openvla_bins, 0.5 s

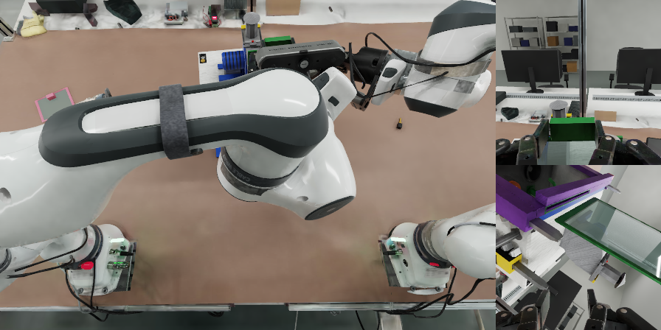R 155 -278 636, -84 -37 39, -45 9 -89, 44. L 60 -238 512, -11 -83 55, 99 -11 3, 52. Camera 935, -1 -35 -94

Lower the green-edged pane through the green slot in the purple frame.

128 128 128 128 128 128 130 135 127 130 124 115 132 34
